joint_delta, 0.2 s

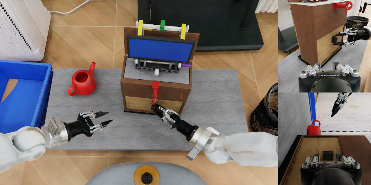R joints -7 50 -99 82 -20 -10 59, 460 -31 300, 60 80 -1, 0 1 100, 46. L joints -20 -18 105 -108 -61 -17 6, 409 144 325, 47 -73 -50, -84 -55 1, 35. Camera 84 27 1233, 43 0 -90, 0 -100 0

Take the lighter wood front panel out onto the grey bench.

R498503501496499497503456 L500500500500500500500501
